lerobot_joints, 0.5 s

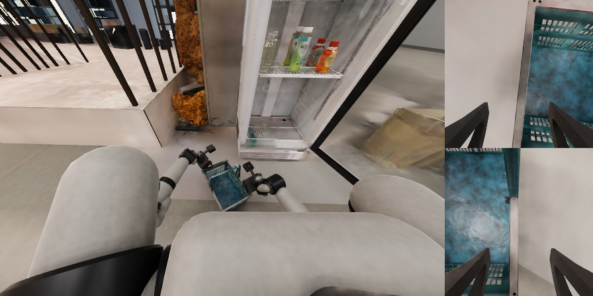R joints 20 28 -22 -127 6 61 -1, 421 -86 170, 48 24 -84, 47 -88 1, 57. L joints -8 24 -18 -88 -17 35 -51, 560 148 165, 29 -44 -85, -82 -57 1, 57. Torso joints 77. Base. Camera 66 59 813, 70 0 -71, 0 -100 0
{"right_j1.pos": 19.7, "right_j2.pos": 28.4, "right_j3.pos": -22.3, "right_j4.pos": -127.2, "right_j5.pos": 6.1, "right_j6.pos": 61.0, "right_j7.pos": -1.4, "right_grip.pos": 64, "left_j1.pos": -7.9, "left_j2.pos": 23.9, "left_j3.pos": -17.7, "left_j4.pos": -88.2, "left_j5.pos": -16.9, "left_j6.pos": 34.6, "left_j7.pos": -51.1, "left_grip.pos": 63, "t1.pos": 77.4, "forward.pos": 0.0, "left.pos": 0.0, "turn_left.pos": 0.0}

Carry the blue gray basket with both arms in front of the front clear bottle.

{"right_j1.pos": 19.9, "right_j2.pos": 27.5, "right_j3.pos": -22.9, "right_j4.pos": -120.0, "right_j5.pos": 4.1, "right_j6.pos": 54.7, "right_j7.pos": -2.4, "right_grip.pos": 65, "left_j1.pos": -10.1, "left_j2.pos": 21.1, "left_j3.pos": -17.9, "left_j4.pos": -75.3, "left_j5.pos": -20.6, "left_j6.pos": 21.6, "left_j7.pos": -53.8, "left_grip.pos": 65, "t1.pos": 77.4, "forward.pos": -0.3, "left.pos": -0.1, "turn_left.pos": 0.0}
